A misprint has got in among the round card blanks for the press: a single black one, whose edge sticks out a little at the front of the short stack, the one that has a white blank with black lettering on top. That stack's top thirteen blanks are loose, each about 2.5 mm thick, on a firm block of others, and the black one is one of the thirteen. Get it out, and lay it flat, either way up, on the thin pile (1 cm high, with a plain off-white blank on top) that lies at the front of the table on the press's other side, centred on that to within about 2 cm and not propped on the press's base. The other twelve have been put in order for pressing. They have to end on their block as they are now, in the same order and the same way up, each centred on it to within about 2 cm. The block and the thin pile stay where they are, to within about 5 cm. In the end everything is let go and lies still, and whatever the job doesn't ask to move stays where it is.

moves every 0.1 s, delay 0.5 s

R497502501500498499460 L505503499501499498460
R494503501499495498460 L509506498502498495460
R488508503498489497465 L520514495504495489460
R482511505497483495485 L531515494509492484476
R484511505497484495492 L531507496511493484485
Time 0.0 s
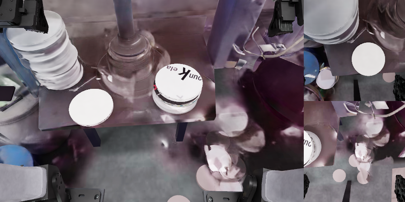C555 R570568336501589546600500499094 L432567341501589546600498501094

R483511507498483494500 L534504499513492482500
R483512508498482493500 L536505503514491479500
R485510507498484494500 L533507503512493481500
R485511507498483493500 L534506503513492480500
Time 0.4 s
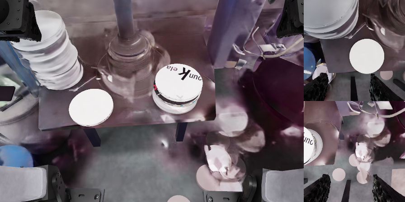C555 R567569336498590544600498507041 L435575338504590543600493506034

R484512508498482493500 L536505504514490478500
R486511506498484494500 L533503504512492480500
R485512507497483493500 L533503503513491479500
R484513507497481493500 L534503505514489478500
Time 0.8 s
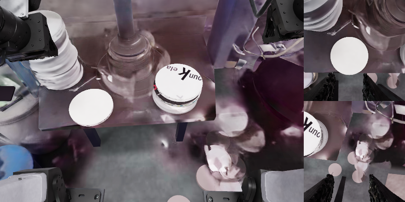C555 R561573338495591541597495524040 L445582335513586549597479512031

R485511506498483494500 L530503504512491481500
R485513506497483493500 L528501505512488480500
R483513506497482493500 L529501508514486478500
R485512506497484494500 L525502506512488481500
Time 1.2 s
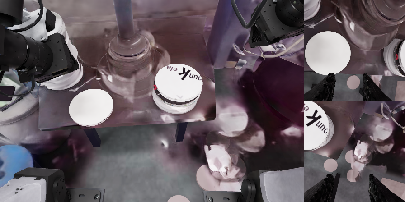C555 R556575340493592538592491539040 L454587333522580557591463517031

R485513506497483494500 L526501506513487480500
R484513506497481493500 L527498508514484478500
R485512504498483494500 L523497507513486480500
R484513505497482493500 L524497507513485478500
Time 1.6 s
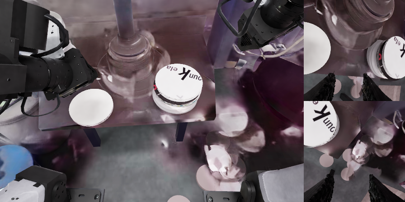C555 R550579342491594534582488555040 L465595331531572562583447519031

R483513505497481493500 L524495509514483475500
R485512505497484494500 L522495507513485478500
R484511505497483494500 L524496506513485476500
R483510506498481493500 L526494508514483474500
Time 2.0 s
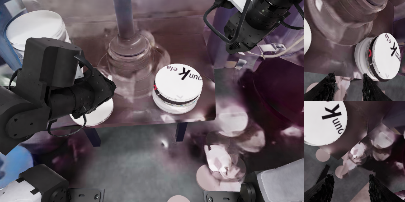C555 R544582343490595529571486569040 L475603327537564567574436520031

R485508505498483494500 L522495507513485477500
R484508506499482494500 L524497506512485475500
R483506507499481494500 L526492507514483471500
R484503507500483495500 L523488506513485472500
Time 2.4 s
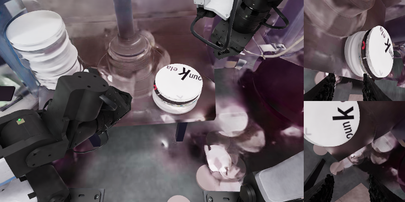C555 R539586345491597524558486580040 L483607327539553575561424522031

R482505508499482494500 L526490503512485471500
R482506507499481494500 L527487504514484467500
R485504506499483495500 L524486502512487469500
R483506506498481494500 L522488501512487469500
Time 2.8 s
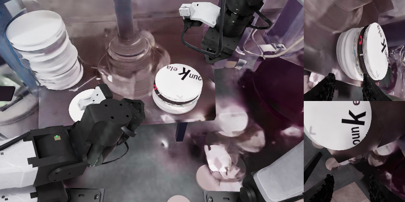C555 R534591346492598519543486589040 L491615325539543582549416521031

R483506506498481494500 L520479502512487466500
R485505505498483494500 L518481501510489472500
R485507502497483494500 L516477505508490474500
R486506503497483494500 L513474508507491476500
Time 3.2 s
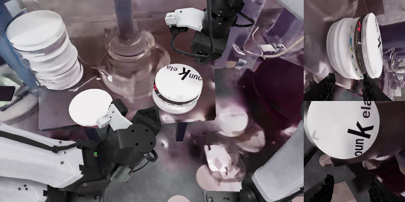C555 R528594348494599515526487596040 L501624324536533587539410518031

R485506503497483494500 L510483507505492482500
R487506502497485494500 L507489507503493488500
R491505500497487495500 L505489508502494490500
R493503498497489495500 L504490508502495492500
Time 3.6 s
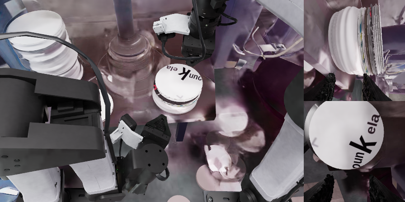C555 R523597350496599513509488599040 L506624324534519592521403513031

R494502498497490495500 L503494508501496494500
R495502497497491496500 L502496507501496496500
R496503496496492496500 L502496510501495496500
R497503496496492496500 L502496511501495496500
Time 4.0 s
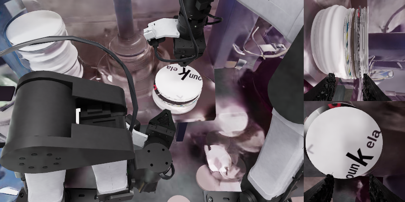C555 R518599352498599512495488599040 L508622326530512594508401510031

R498502496496494496500 L501497510501496496500
R500501494496495496500 L501497507501497497500
R501499493496497497500 L501497504501498497500
R502499492496498497500 L502497503501498497500
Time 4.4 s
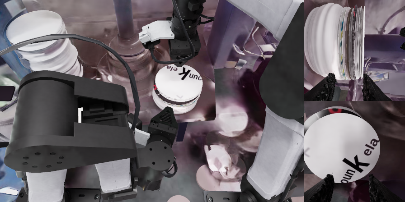C555 R515600353499599511487489598040 L509621327529511595506401510031

R502499492496498497500 L502497503501498497500
R502500492496498497500 L502497503501498498500
R502500492496498497500 L502496503501498497500
R502500492496498497500 L502496503501498497500
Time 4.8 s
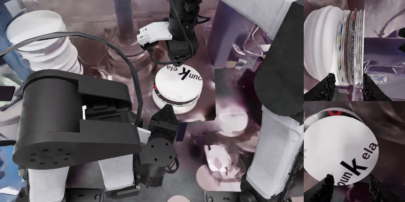C555 R514601354499599511483489598040 L509621328527511596505401510031

R502500492496498497500 L502496503501498497500
R502500492496498497500 L502496503501498498500
R502500492496498497500 L502497503501498498500
R502500494497499498500 L501497503
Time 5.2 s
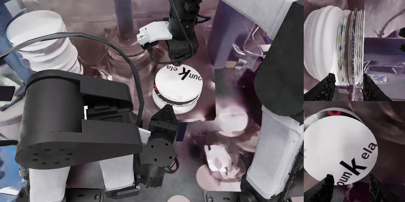C555 R514601354499599512483488598040 L509621328527511596504401510031

R502501496 L500498502
R502500498 L500498502
R501500498 L500498502
L500498502
R499501498 L503499505500498499485
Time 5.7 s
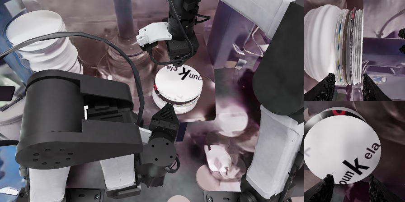C555 R514601353501600509481491598040 L509620329527510596503400509031

R497501498 L506501508500498499485
R492502497497500500500 L509502513501497498492
R489502496496500501500 L510505515500496499500
R482504495494501501500 L508503512
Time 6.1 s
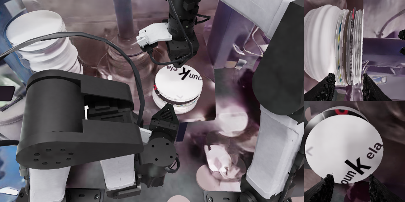C555 R515601352501600509481492598040 L509620329527510596503400509031

R479505491493501502500 L506500507
R473507489492502503500 L502503503
R471508487490503504500 L501504501
R470510487490504504500 L501505501500500502484
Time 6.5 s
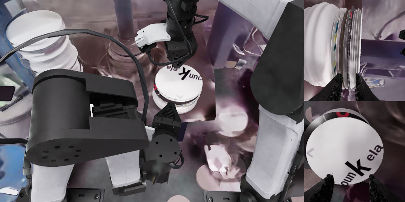C555 R513601353501600508479493598040 L512621332523509597500400509017

R471512487490504504500 L501504501500500502484
R477514486491504504500 L501504501
R481515488492504504500 L500502501
R487516491494504503500 L500497501
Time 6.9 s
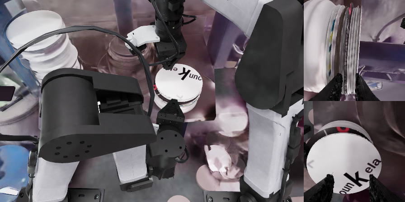C555 R505603352502600504477497597040 L513620334522507597498400508017

R491519493495504503500 L500491501
R494522495496503503500 L500489501
R496522497497503503500 L500487501501500503500
R496516499498503504500 L500488501501500504500
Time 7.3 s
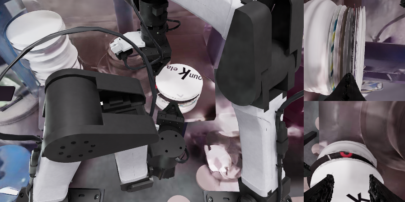C555 R498607349500600498477502597040 L513620334522507597498400508001

R497511500499503504500 L500492501501500505500
R500508501499503504500 L500494501501500505500
R502507500499503504500 L500494501501500504500
R503505500499503504500 L500494501501500503500
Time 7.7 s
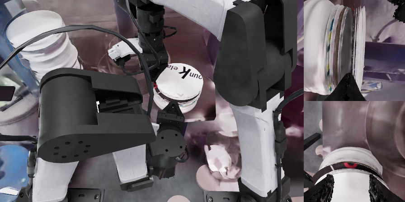C555 R498612348502600494478506597040 L513618334522507597497400508001

R504502500500503504500 L500494501
R503499501500503505500 L500495501
R502497501500502505500 L500495501
R501495500501502505500 L500495500
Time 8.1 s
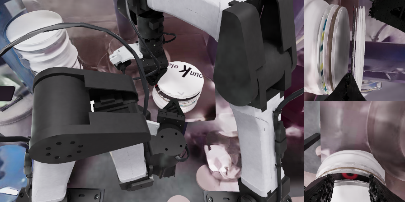C555 R498615348502600494478506597040 L513618334522507597499400507001

R500495499500502505500 L500494501
R500495499500502505500 L500494501
R500494499500502505500 L500494501
R500494499500502505500 L500494500
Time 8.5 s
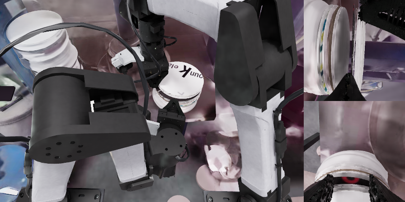C555 R499617348502600493479507598040 L513618334522507597500400507001

R500494499500502505500 L500495501
R500494499501502505500 L500495500
R500494499501502505500 L500495500
R500494499501501504500 L500495500
R499492500501501504500 L500495501
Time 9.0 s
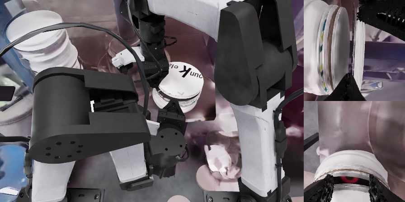C555 R499617348502600493479507598040 L513618334522507597500400507001

R499491500501501504500 L500495501
R499491500501501504500 L500496500
R500491500501501504500 L500497500
R500491500501501504500 L500497500
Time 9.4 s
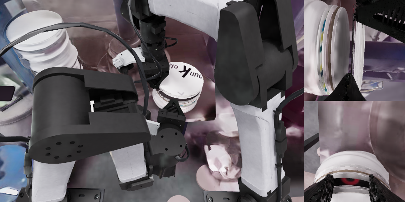C555 R499617348502600493479508598040 L513618334522507597501400507001

R500491500501501504500 L500497500
R500491500502501504500 L500497500
R500491500502501504500 L500497500
R499492500501501504500 L500498500
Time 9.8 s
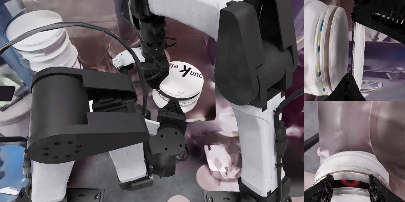C555 R499617348501600492479508598040 L513617334522507597501400507001

R499495499501501503500
R499496499
R500496499
R500496499
R500496499
R500496499
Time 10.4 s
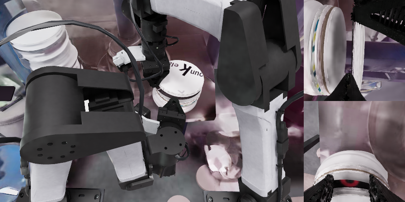C555 R499616348500600493480507598040 L513616334522506597500400506001

R500496500
R499496500
R499497501
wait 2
R502499500
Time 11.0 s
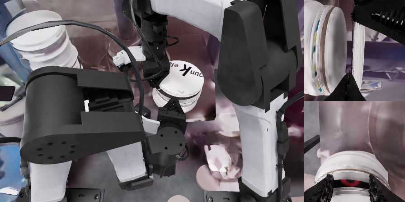C555 R499616347499600493480507598040 L513616334522506597501400506001

R504500501
R504502501
R502503501
R500504500
R500504500
R499503500
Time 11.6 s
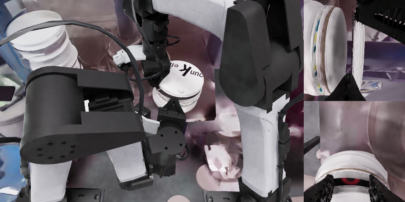C555 R499616348498600493480506598040 L513616334522506597501400506001

R499502500
R500502500
R500502500
R499502500
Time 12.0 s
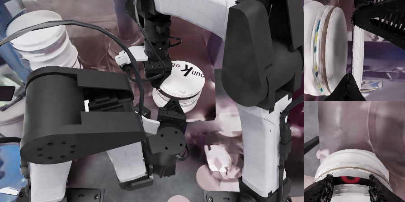C555 R500617348498600494481506598040 L513617334522507597502400506001

R500502500
R500502500
R500502500
R500502500
R500502500
R500502500
R500502500
R500502500
R500502500
hold
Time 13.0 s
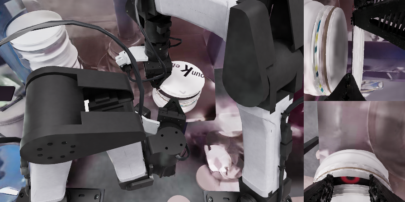C555 R500617348498600494481505598040 L513617334522507597502400507001

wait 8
L499499500
L498499500
L497499499500499500500
R500501499 L495499499501497500500
R501501499 L493499498501496500500
R502501498 L490499497501493500500
R504501496 L486498496501491499500
R506501495 L480498495501487499500
R509501494 L476497494501484499500
R510501496500500496500 L470497493502481500500
R511501498500500495500 L465497493502479500500
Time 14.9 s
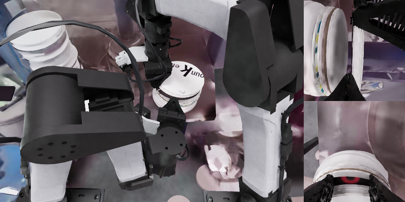C555 R499617348496600494480505598040 L513617334521507598502400507001

R510502499500500495500 L461497492502480500500
R510502499500500495500 L458497491501481500500
R510502499500500495500 L455496490501484500500
R509500500501500495500 L455494489500488500500
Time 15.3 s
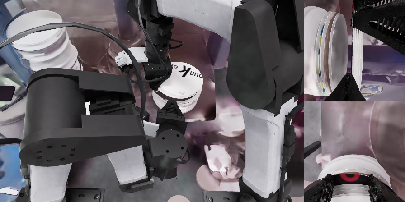C555 R499617346493600493480505598040 L510616332514506599501400506001

R509499501501500496500 L454493488499492501500
R509499501501501496500 L455492488499494501500
R509499501501501495500 L454492489499493501500
R509500501501501495500 L454493491499493500500
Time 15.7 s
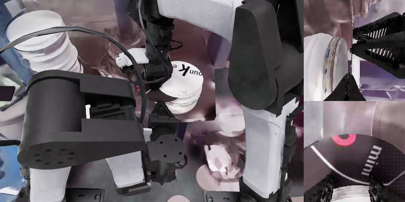C555 R499617346493600493480506598040 L500616331500505600502400505001

R507496501501501495500 L458493492499493501500
R505491501501501495500 L461494493499494501500
R507482501501501495500 L467495494498496503500
R508472501501501495500 L469502494495499511500
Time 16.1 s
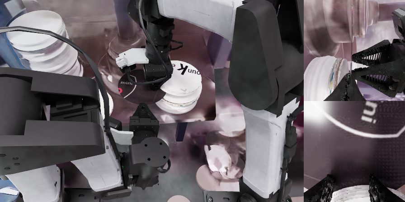C555 R499617345493599493479506598040 L488614328497507600506400507001

R515466503503501495500 L468513495491501521500
R523467504504501494500 L468520495489502525500
R533471504505501492500 L469524496486504526500
R537469506508500493500 L469526497484505525500
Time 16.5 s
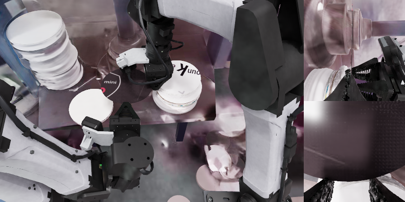C555 R500616346494600494480505598040 L479607326495506600496400506001

R536467507510500494500 L470526499482505522500
R535468507511499494500 L471526499480505519500
R530476503509499494500 L474527499478505516500
R524485501506499494500 L476524499478506512500
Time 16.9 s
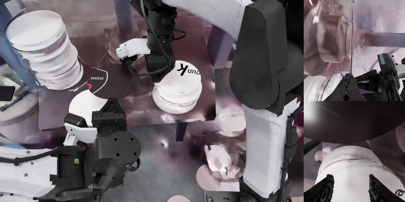C555 R503610348496600496481503598040 L471605325495510599502401510001

R516490500504499495500 L479522499478506508500
R511490501503500496500 L481522498478506504500
R508490500503500497500 L486523498478507502500
R507490500503500497500 L490521497480507499500
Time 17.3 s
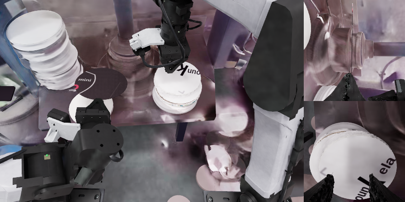C555 R511603352497600505481495598040 L462608327494521597508403522001

R507490500503500497500 L497517495484508499500
R507490500503500497500 L501515495487509498500
R507490500503500497500 L501512496489508497500
R507490500503501497500 L499510497490506496500
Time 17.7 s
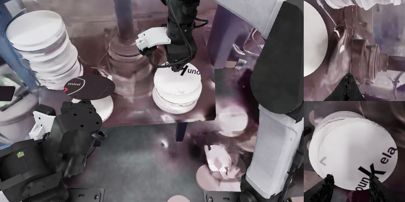C555 R513603351499600505481495598040 L453611329492536593506407537001

R506490499503501498500 L500509497491506495500
R505490499503501498500 L502508498492507494500
R505490499503501499500 L503506498493507495500
R505490499 L504505498494507495500
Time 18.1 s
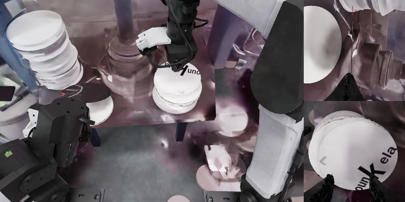C555 R514603352500600505480495598040 L450615329495546589502411546001

R504491499 L506504498495508495500
R504492499 L507502498496507496500
R504492499 L508501497497506498500
R504492499 L509500497498506499500
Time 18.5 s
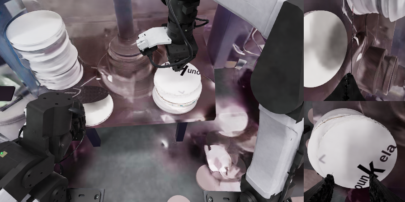C555 R514603352501600506480494598040 L447618330497551586497414551001

R504492499 L506500497498504499500
R504492499 L505499498498503499500
R504492499 L505499498498503499500
R504493499 L505499498498503500500
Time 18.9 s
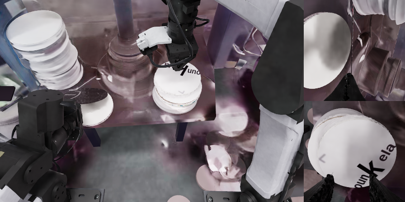C555 R514603352501600506480494598040 L446619330501553585495416553001

R503495499 L505499498498503500500
R502498499 L504499498498503500500
R502499499 L504499498498503500500
R502500499 L504499498498503500500
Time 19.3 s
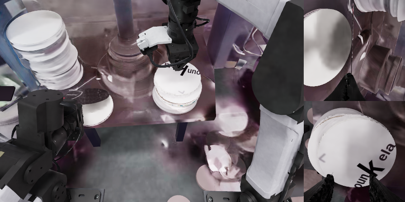C555 R514602352501600507480493598040 L447619330502553584496416554001

R502500498 L504499498498503499500
R501500498 L504499498
R501500498 L504499498
R501500498 L504499498
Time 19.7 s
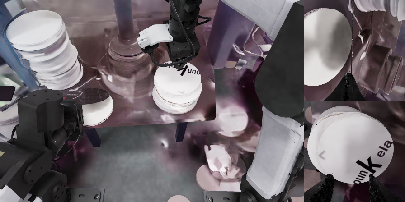C555 R515601352501600509480492598040 L447619330503554584496416554001

R501500498 L503499498
R501500498 L503499498
R501500498 L503499498
L503499498
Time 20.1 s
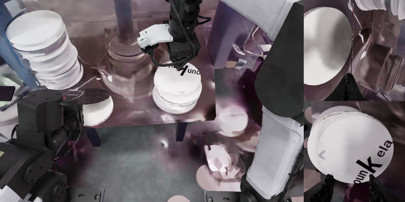C555 R515601352501600509480492598040 L447619330504554584496416554001

L503499498
L502499498
L502499498
L502499498
L502499498
L502499498
R500500502499503503500 L502497495497501500500
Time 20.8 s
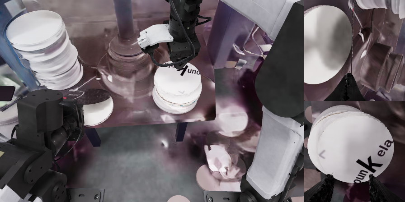C555 R515601352501600509480492598040 L448619330504554584496416554001

R501500503499507506500 L503495493496502500500
R502500507499514507500 L503494492495502500500
R501500511499520507500 L502496492495502500500
R499500516500524507500 L502500492495502500500
R498500521501526508500 L503503493495501500500
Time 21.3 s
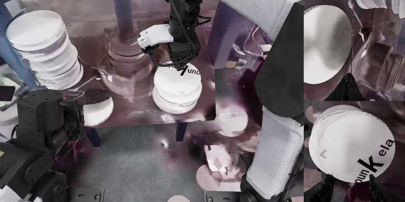C555 R515601351502600508481492598040 L448619330504554584496416554001

R498502527501527508500 L503505494495501500516
R498507529500528507500 L503506494495501500516
R497512531499528507500 L501513493492501500520
R496514530498528507500 L501520491489501500509
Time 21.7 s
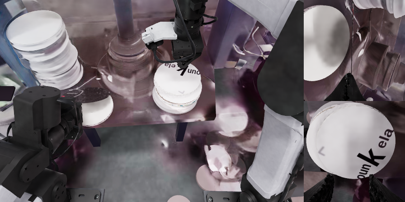C555 R519601353501600508497492600040 L448616329504555584496417555001

R497514531499528507500 L501529489486501500505
R497514531499528507500 L501535487484500500500
R498515531499528507500 L500538487484499500500
R498517532498528507500 L500540487484499499500
